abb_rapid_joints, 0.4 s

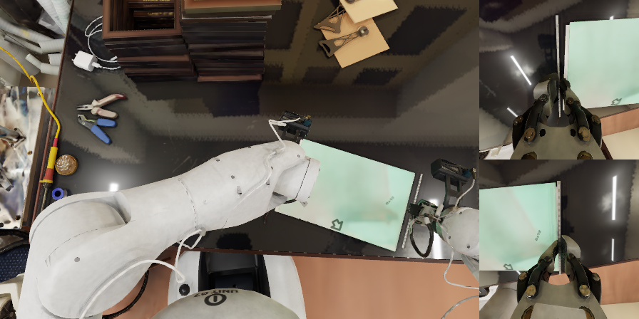R joints -80 67 42 -132 63 0 19, 233 -478 35, 25 -9 -97, -43 -90 -3, 3. L joints 139 109 -147 -76 -79 36 -33, 366 -178 34, 19 -19 -96, -44 -90 9, 3. Camera 252 -47 775, 19 -2 -98, -9 -100 0
T_ROB_R: MoveAbsJ [-80.4,67.4,42.1,-132.1,62.6,0.0,19.2], vmax, fine, tool0;
T_ROB_R: g_MoveTo 2.7;
T_ROB_L: MoveAbsJ [138.9,108.8,-147.2,-76.3,-78.6,35.8,-32.9], vmax, fine, tool0;
T_ROB_L: g_MoveTo 2.7;

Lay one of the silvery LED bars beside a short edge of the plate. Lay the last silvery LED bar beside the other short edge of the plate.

T_ROB_R: MoveAbsJ [-80.9,66.2,41.1,-132.7,61.2,0.0,17.2], vmax, fine, tool0;
T_ROB_R: g_MoveTo 0.0;
T_ROB_L: MoveAbsJ [142.6,110.0,-148.6,-73.1,-75.0,37.7,-34.0], vmax, fine, tool0;
T_ROB_L: g_MoveTo 0.0;
